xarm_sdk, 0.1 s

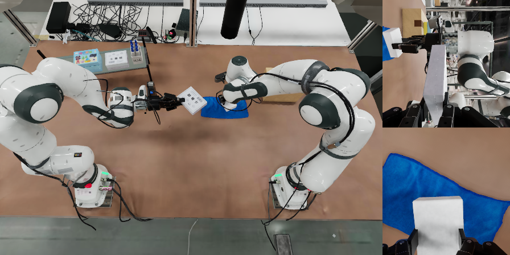R 444 -214 89, 0 -4 -100, 42 -91 4, 59. L 331 54 266, 7 -100 1, 1 1 100, 25. Camera -204 25 1159, 40 -2 -91, 1 -100 2
right.set_servo_cartesian([443.9, -214.4, 89.3, 177.9, 1.1, 24.9])
right.set_gripper_position(565)
left.set_servo_cartesian([331.4, 54.0, 266.0, 89.4, 0.6, 4.1])
left.set_gripper_position(236)

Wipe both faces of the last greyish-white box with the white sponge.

right.set_servo_cartesian([448.1, -211.9, 66.0, 179.6, 0.2, 26.0])
right.set_gripper_position(191)
left.set_servo_cartesian([331.2, 55.2, 264.8, 89.8, 0.4, 4.7])
left.set_gripper_position(1)
